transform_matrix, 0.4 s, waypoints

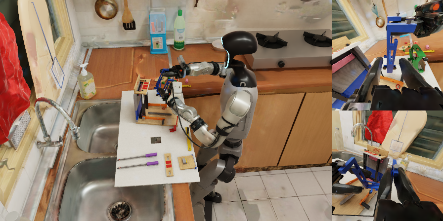R 346 -123 177, 88 46 6, 44 -88 18, 6. L 328 -55 130, 51 -86 -8, -83 -47 -31, 35. Camera 143 1033 919, 12 -76 -64, -99 -16 0
right matrix: -0.138 0.445 0.885 0.346 0.131 -0.877 0.462 -0.123 0.982 0.180 0.062 0.177; gripper: 0.006
left matrix: -0.225 -0.829 0.511 0.328 -0.225 -0.466 -0.856 -0.055 0.948 -0.308 -0.082 0.130; gripper: 0.035

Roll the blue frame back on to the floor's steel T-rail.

right matrix: -0.137 0.450 0.883 0.346 0.132 -0.875 0.466 -0.123 0.982 0.181 0.061 0.177; gripper: 0.000
left matrix: -0.236 -0.823 0.517 0.330 -0.227 -0.471 -0.853 -0.056 0.945 -0.319 -0.075 0.132
